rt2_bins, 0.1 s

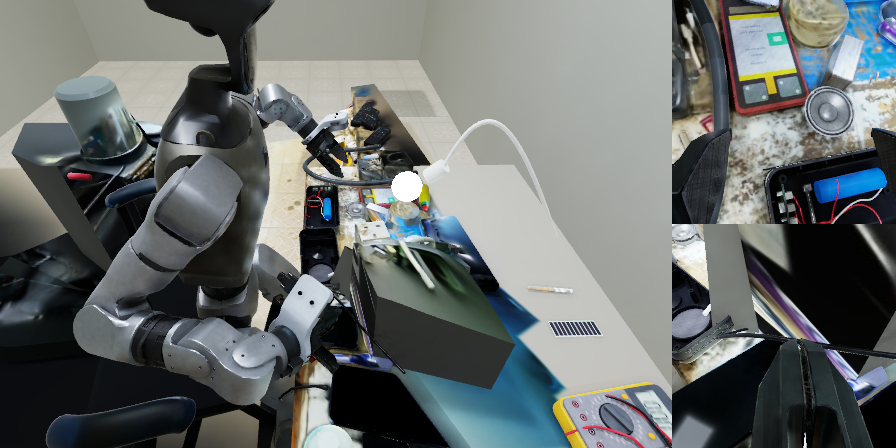R 151 -168 114, 65 64 -41, 70 -72 -3, 0. L 205 236 104, 65 -28 -71, -25 -96 15, 76. Camera 126 -465 577, 6 73 -68, 100 -8 1

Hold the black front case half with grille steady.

0 127 132 126 127 129 131 255 129 128 126 130 129 132 20
